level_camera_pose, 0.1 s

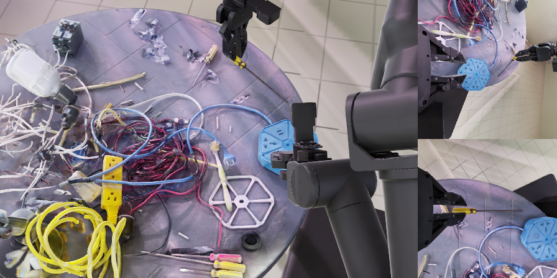R 68 1127 1100, 5 99 -10, -70 -4 -71, 18. L 176 1085 753, -5 75 66, 100 1 7, 33. Camera 1192, 0 80 59, 100 0 0
R517782525505599490430496429018 L544771438495575566600501507033

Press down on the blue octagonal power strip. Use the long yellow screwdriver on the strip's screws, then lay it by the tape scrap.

R516787527511598487428499431000 L544771438495575566600501507032
